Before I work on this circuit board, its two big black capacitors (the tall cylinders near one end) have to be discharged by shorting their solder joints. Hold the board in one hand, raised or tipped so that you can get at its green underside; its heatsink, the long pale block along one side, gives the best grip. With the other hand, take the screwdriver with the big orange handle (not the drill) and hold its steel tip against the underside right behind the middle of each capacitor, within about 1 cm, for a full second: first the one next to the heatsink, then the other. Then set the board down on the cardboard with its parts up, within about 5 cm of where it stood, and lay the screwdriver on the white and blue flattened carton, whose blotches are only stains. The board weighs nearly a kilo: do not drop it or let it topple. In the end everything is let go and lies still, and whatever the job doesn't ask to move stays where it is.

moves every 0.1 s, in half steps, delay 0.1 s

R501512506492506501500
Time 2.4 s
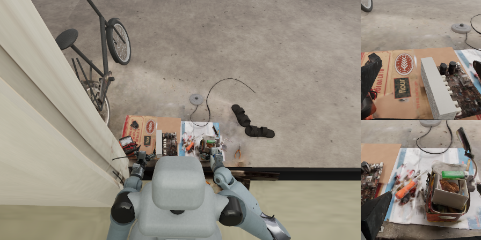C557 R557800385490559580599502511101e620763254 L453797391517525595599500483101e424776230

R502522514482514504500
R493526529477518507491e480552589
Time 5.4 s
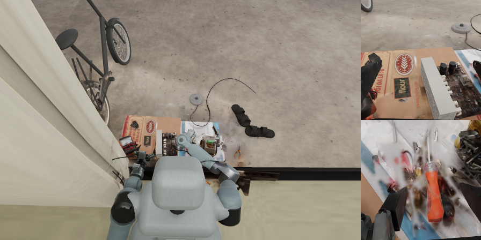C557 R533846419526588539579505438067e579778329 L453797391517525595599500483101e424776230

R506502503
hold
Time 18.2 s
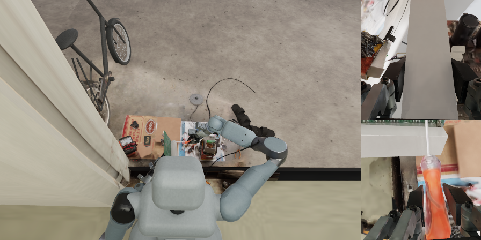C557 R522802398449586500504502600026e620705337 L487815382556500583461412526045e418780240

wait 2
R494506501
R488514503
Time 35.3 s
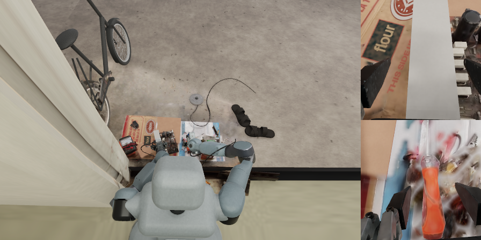C557 R528856423491588546599503514057e598738349 L465845419480567572597501526085e424793293

R490396487 L522432423
R490408487e536474484 L521436437e483496474
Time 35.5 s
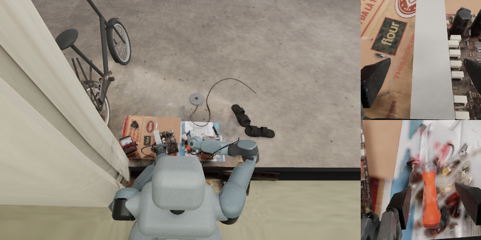C557 R528847422491588546599503513057e602734349 L467839412480567572597501526085e423794289

R489426489e528484483 L517444454e483494488
R493462493 L505466477
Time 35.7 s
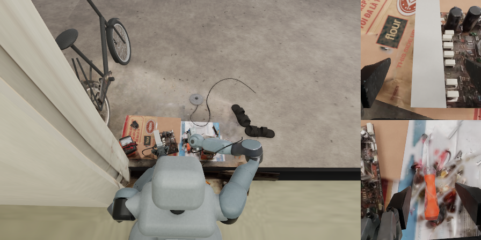C557 R527838421491588546599503514057e605731348 L468833406480567572597501526085e422793286

R494486497 L505488491
L498502498
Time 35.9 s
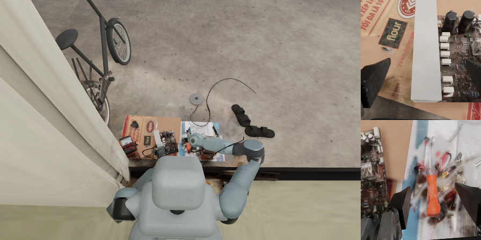C557 R527835421490588547599504514057e606730347 L470830404481566572597500525085e421793286

hold
hold
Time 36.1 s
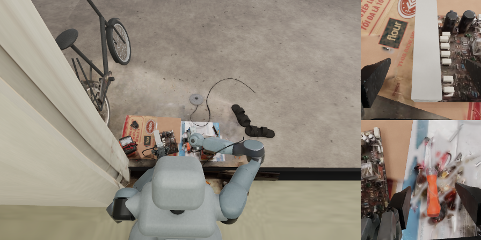C557 R527835421490588546599504514057e606730347 L469830404481566572597500525085e421793286

hold
hold
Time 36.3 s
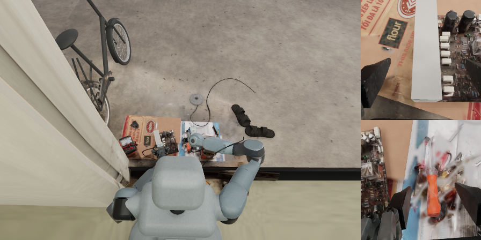C557 R527835421490588546599504514057e606730347 L470830404481566572597500525085e421793286

hold
hold
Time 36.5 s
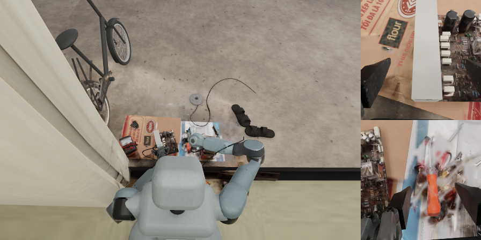C557 R527835420490588546599504514057e606730347 L469830404481566572597500525085e421793286

hold
hold
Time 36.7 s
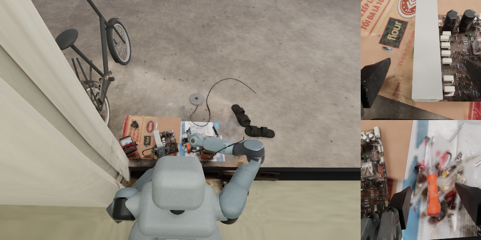C557 R527835420490588546599504514057e606730347 L469830404481566572597500525085e421793286

hold
hold
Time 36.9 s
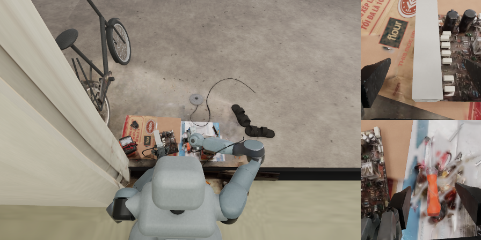C557 R527835420490588546599504514057e606730347 L469831404481566572597501525085e421793286

hold
hold
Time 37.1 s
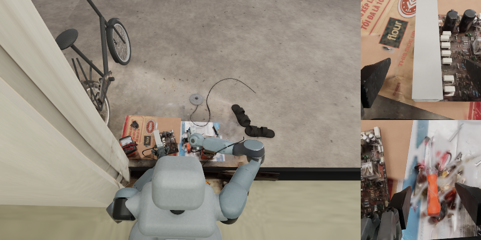C557 R527835420490588546599504514057e606730347 L469831404481566572597501525085e421793286

done
